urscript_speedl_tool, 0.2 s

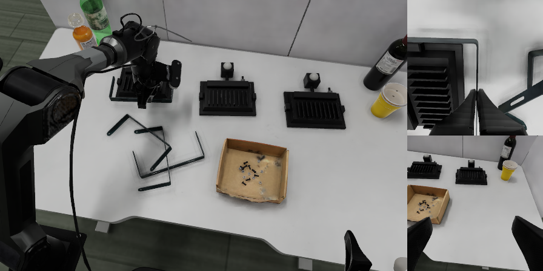R 286 471 52, 10 49 87, 99 -6 -8, 99. L -155 653 451, -11 99 2, -3 1 -100, 2. Camera 705, 0 89 45, 100 0 0

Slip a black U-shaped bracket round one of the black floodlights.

speedl(in_tool([0.000, 0.000, 0.000, 0.00, 0.00, 0.00]), a=5) # right
rq_move(0) # right
speedl(in_tool([0.000, 0.000, 0.000, 0.00, 0.00, 0.00]), a=5) # left
rq_move(255) # left
